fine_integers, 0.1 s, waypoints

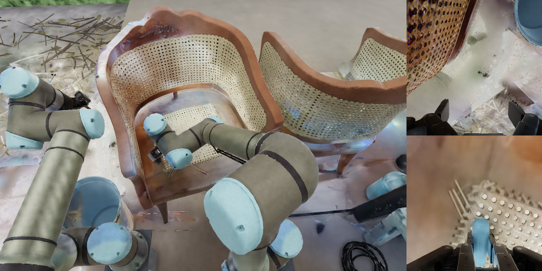R 355 82 84, 10 -14 -99, 79 61 0, 20. L 418 427 337, 42 6 -90, -62 75 -24, 80. Camera -138 -31 992, 56 0 -83, -2 -100 -2
35488,8178,8410,13147,26801,-1152,2038,41772,42657,33714,-9707,25252,-1326,8025

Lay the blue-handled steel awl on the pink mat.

35519,8145,12022,13263,26680,-1095,0,41832,42415,38883,-8147,24721,-822,8001
